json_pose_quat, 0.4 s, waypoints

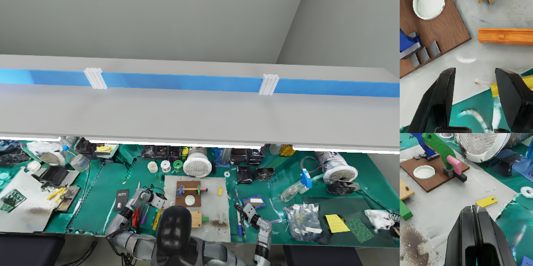R 229 -266 161, 61 70 -37, 77 -64 4, 0. L 238 149 75, 2 -57 -82, -89 36 -27, 38. Camera -48 -66 1090, 64 3 -76, 7 -100 2
{"right": {"position": [0.229, -0.266, 0.161], "rotation": [0.222, -0.744, -0.362, -0.516], "gripper": 0.000}, "left": {"position": [0.238, 0.149, 0.075], "rotation": [0.148, 0.504, -0.810, 0.262], "gripper": 0.038}}

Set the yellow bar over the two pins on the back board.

{"right": {"position": [0.220, -0.266, 0.155], "rotation": [0.244, -0.753, -0.351, -0.500]}, "left": {"position": [0.217, 0.162, 0.080], "rotation": [0.087, 0.297, -0.934, 0.178], "gripper": 0.039}}
